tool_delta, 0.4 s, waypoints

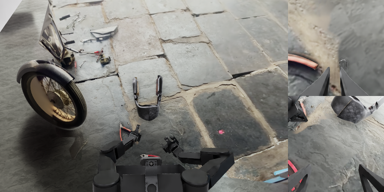R 207 1351 464, -35 63 69, 76 -25 60, 80. L -34 1508 579, 20 84 51, 93 0 -37, 17. Camera 1559, 2 83 55, 100 -2 0

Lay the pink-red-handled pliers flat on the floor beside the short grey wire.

R483468517515495490492 L512468450493497513524
